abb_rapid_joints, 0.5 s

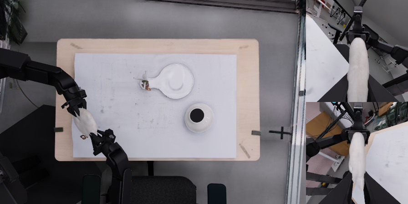R joints -64 44 72 -99 -116 27 48, 382 -43 172, -18 93 -30, 80 -4 -60, 19. L joints 51 -41 -62 98 111 -32 -38, 382 26 169, -11 -99 -5, -79 6 61, 20. Camera 623 -142 1515, 3 4 -100, 82 -57 0
T_ROB_R: MoveAbsJ [-64.3,44.5,72.3,-98.9,-115.8,26.6,47.8], vmax, fine, tool0;
T_ROB_R: g_MoveTo 19.0;
T_ROB_L: MoveAbsJ [51.0,-41.1,-62.0,97.7,110.9,-31.7,-38.3], vmax, fine, tool0;
T_ROB_L: g_MoveTo 20.3;

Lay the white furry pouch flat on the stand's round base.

T_ROB_R: MoveAbsJ [-65.2,42.4,74.1,-96.5,-123.0,23.2,49.9], vmax, fine, tool0;
T_ROB_R: g_MoveTo 0.0;
T_ROB_L: MoveAbsJ [51.5,-41.7,-63.7,95.9,118.4,-30.1,-42.2], vmax, fine, tool0;
T_ROB_L: g_MoveTo 0.0;
